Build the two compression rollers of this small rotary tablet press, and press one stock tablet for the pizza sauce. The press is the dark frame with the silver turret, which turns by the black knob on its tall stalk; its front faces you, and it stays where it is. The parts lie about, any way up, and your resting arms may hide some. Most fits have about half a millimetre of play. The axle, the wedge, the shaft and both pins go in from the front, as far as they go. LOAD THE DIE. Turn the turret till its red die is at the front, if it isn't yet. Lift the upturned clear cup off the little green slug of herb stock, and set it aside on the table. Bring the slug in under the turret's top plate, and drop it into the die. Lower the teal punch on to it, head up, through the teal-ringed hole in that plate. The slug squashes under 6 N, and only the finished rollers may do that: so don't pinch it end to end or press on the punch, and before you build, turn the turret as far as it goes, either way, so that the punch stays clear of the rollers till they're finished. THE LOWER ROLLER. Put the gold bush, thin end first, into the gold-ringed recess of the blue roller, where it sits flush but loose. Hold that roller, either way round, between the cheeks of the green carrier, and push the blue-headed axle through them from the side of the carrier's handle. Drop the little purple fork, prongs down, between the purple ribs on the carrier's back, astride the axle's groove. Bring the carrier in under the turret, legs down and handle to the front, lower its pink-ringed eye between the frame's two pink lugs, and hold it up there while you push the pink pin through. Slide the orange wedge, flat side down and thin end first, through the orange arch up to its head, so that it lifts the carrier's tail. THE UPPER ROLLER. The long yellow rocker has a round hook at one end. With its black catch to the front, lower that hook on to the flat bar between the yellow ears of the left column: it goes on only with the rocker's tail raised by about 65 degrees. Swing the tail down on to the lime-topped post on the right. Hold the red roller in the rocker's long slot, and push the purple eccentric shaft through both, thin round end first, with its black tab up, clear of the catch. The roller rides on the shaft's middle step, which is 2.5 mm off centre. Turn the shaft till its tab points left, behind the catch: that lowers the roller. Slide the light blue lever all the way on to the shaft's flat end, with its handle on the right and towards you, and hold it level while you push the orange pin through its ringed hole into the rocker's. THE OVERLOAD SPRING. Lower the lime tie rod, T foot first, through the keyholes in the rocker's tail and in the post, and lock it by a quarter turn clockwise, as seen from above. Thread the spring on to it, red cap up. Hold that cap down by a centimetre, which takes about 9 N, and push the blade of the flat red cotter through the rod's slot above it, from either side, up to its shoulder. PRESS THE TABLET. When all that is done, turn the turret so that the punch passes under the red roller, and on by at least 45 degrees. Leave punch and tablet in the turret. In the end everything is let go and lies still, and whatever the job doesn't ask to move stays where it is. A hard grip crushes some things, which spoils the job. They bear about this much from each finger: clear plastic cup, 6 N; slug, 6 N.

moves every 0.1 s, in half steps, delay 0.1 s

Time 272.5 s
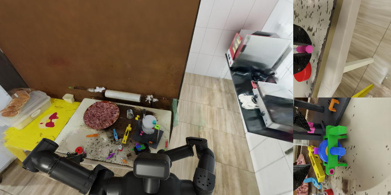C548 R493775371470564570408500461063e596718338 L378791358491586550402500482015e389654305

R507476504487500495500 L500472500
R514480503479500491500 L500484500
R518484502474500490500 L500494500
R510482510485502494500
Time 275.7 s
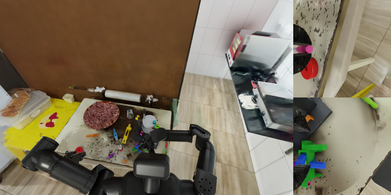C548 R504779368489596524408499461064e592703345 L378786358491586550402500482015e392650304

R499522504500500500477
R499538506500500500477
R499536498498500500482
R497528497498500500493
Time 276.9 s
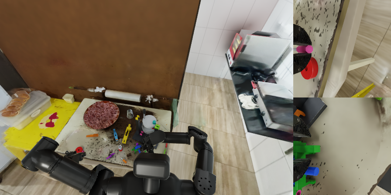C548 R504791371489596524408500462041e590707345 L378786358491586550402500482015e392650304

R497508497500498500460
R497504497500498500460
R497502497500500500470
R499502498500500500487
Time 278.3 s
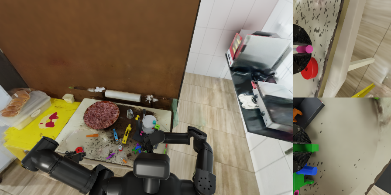C548 R504790369490597523408500461014e590708345 L378786358491586550402500482015e392650304

R500446508503532503490
R500472498501536504490
R499486496501536506490
R502494499501538504490
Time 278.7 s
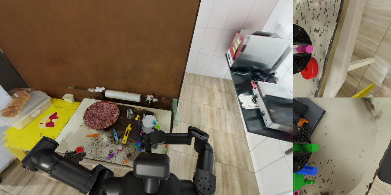C548 R504782369494596526402499482014e591708344 L378786358491586550402500482015e392650304

R502496499501538504490
R499496496501538504490
R497494493499536504490
R497494495499536506490
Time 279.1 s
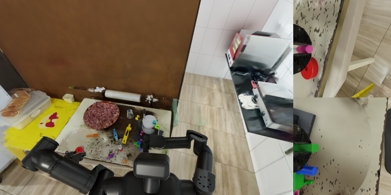C548 R506783368501596527401498510014e591713342 L378786358491586550402500482015e392650304

R499494498501538504490e485502505
R499496498501538504490e481494510
R500496498503534503490
R501494502503520503490
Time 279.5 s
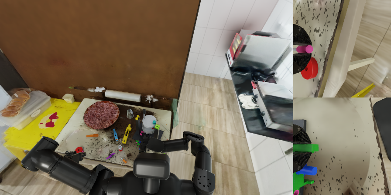C548 R507783368506596526407496537014e587716342 L378786358491586550402500482015e392650304

R496496499
R497494503
R499494504
R499494504
R499494506
R499494506
R499494504
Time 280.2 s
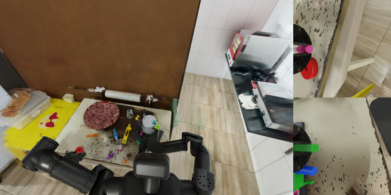C548 R506783367506596526409495542014e586717342 L378786358491586550402500482015e392650304

R499496504
hold
hold
hold
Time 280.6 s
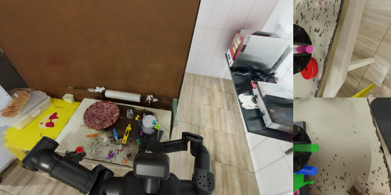C548 R506782367506596526410494542014e587716342 L378786358491586550402500482015e392650304

hold
R507500516
R514498530498500500490
R521498542
R521498544e516464510
R521500544e514460511
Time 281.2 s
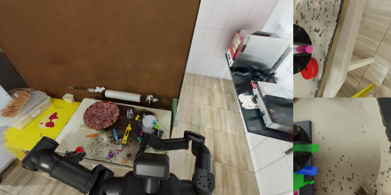C548 R509782373506597525409494542014e589714343 L378786358491586550402500482015e392650304

R522498546
R522500540
R517500533
R512498527
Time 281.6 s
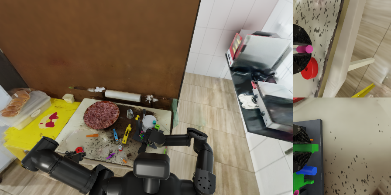C548 R512782381506597525409495542014e591709344 L378786358491586550402500482015e392650304

R507500514
R507500512e503482505
R505500513e503482505
R510500517
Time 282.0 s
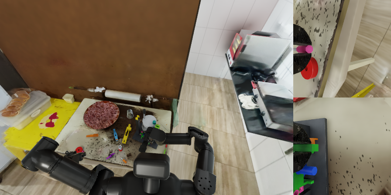C548 R514782384506597525410494542014e591707344 L378786358491586550402500482015e392650304

R509502512
R509502512
R507500514
R504500509
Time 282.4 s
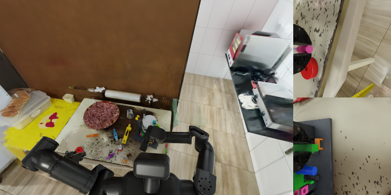C548 R515782387506597525409495542014e592706345 L378786358491586550402500482015e392650304

hold
hold
hold
L511502507500502498490e500502502
L538508521499506494490e500508508
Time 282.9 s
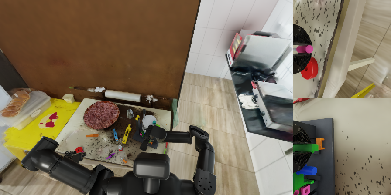C548 R516782388506597525410495542014e592706345 L378786358491586551402500482015e392650304

L575514540501510488490e498514516
L610516556503514480490e497522522
L641514565502516476490e498526526
L661506568500518473490e498530528
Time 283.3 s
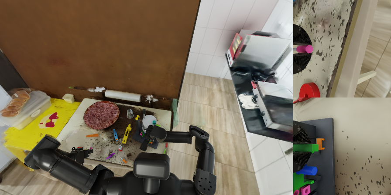C548 R516782388506597525410495542014e592706345 L395789367503586551401510489015e391653308

L673496567502520472490e498530528
L673484559503520470490e498532526
L668476547502520472490e499530522
L651466541504518474490e498526518
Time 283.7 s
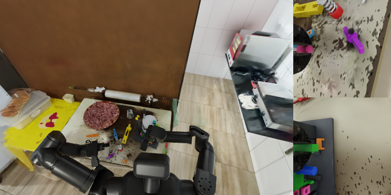C548 R516782388506597525410495542014e592706345 L429787380527582550404529503015e391659313

L625466529503514478490e499522514
L592470519502510484490e500518510
L557482509500506490490e499512506
L524494503e500506502
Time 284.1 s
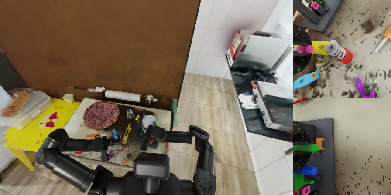C548 R516782388506597525410495542014e592706345 L451780385542577549410542512015e391663315

L504502499
hold
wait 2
L510504500500504500490e504502509
L540510505502512499490e515508532
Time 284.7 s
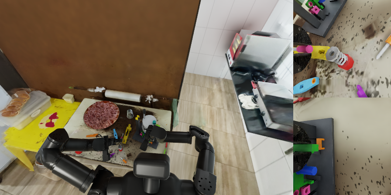C548 R516782388506597525410495542014e592706345 L453780386543576548411543513015e391664317

L581518504505522497490e532516559
L618526496503530495490e543530573
L639528483500532490490e546542574
L633524477501526486490e543546563
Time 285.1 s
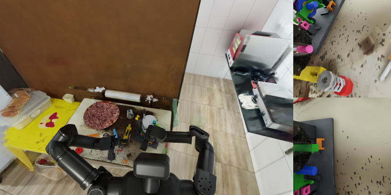C548 R516782388506597525410495542014e592706345 L471783386553574542415545528015e397667327

L595516479501518488490e529536542
L542510487499508494490e512518517
L508502500
hold
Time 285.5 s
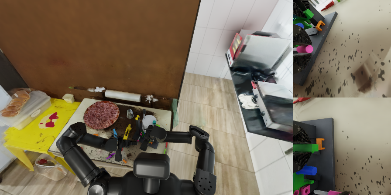C548 R516782388506597525410495542014e592706345 L486786382562570536422550536015e402673334

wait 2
R498498501
R495494503499500498490
R496496501
R494500499
R499504498
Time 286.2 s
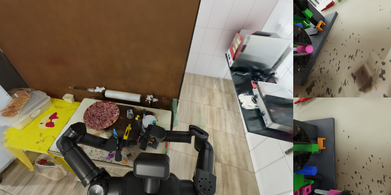C548 R515781388507597525410496543014e591705345 L486786383562570536422550537015e402673334

R499506498
R499506498
R499504498
R497504497
R497504497
hold
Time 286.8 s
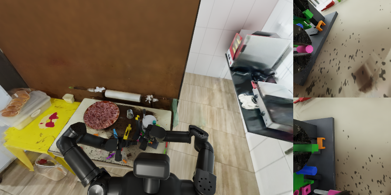C548 R515782388507597525410496542014e591705345 L486786383562570536422550537015e402673334

hold
hold
R500498500497500495490
R500494500496500493490
R500494502
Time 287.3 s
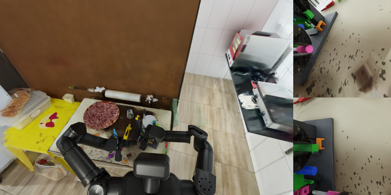C548 R515782388509597524410498543014e590705345 L486786383562570536422550537015e402673334

R501498502
R500502500
hold
R500502498e497486505
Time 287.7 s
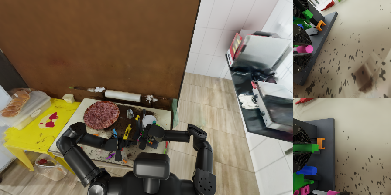C548 R515782388510597523409499542014e589705346 L486786383562570536422550537015e402673334

R500504498e497486505
R502502500
hold
R500506500
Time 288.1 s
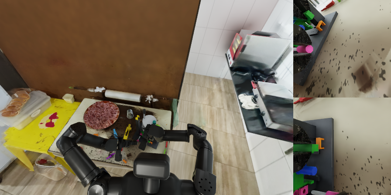C548 R515783388510597523409499542014e588703346 L486786383562570536422550537015e402673334

R500512500
R502512500
R502512500
R500514500
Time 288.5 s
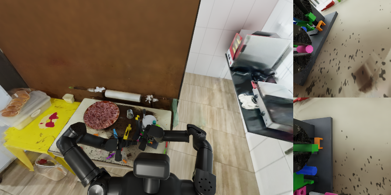C548 R515784388510597523409499542014e588704346 L486786383562570536422550537015e402673334

R502512500
R502506500
hold
hold
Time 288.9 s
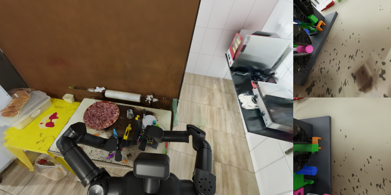C548 R515786388510597523409499542014e588705346 L486786383562570536422550537015e402673335

hold
L501500502
L503500507
L503500507
L503500505
L503502503
L503502503
